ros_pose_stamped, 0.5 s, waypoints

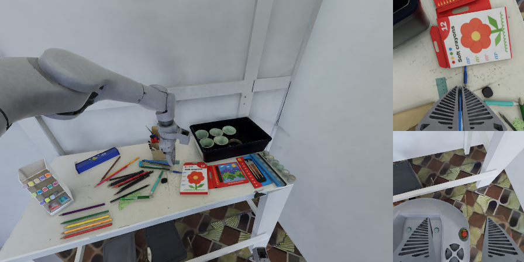R 242 -213 -279, 26 2 -96, 1 -100 -2, 119. L 605 144 50, 0 0 -100, -98 20 0, 5. Base. Camera 54 23 647, 81 0 -59, -1 -100 -1
right_pose: {position: {x: 0.2423, y: -0.2134, z: -0.2795}, orientation: {x: -0.991, y: -0.003, z: -0.134, w: 0.010}}
right_gripper: {position: 0.1189}
left_pose: {position: {x: 0.6049, y: 0.1436, z: 0.0501}, orientation: {x: 0.633, y: -0.774, z: -0.003, w: 0.000}}
left_gripper: {position: 0.0054}
base: {forward: 0.0000, left: 0.0000, turn_left: 0.000}

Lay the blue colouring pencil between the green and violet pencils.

right_pose: {position: {x: 0.2424, y: -0.2135, z: -0.2795}, orientation: {x: -0.991, y: -0.003, z: -0.133, w: 0.010}}
left_pose: {position: {x: 0.5423, y: 0.2965, z: 0.0470}, orientation: {x: 0.710, y: -0.702, z: -0.049, w: 0.016}}
left_gripper: {position: 0.0000}
base: {forward: -0.0001, left: 0.0001, turn_left: 0.000}
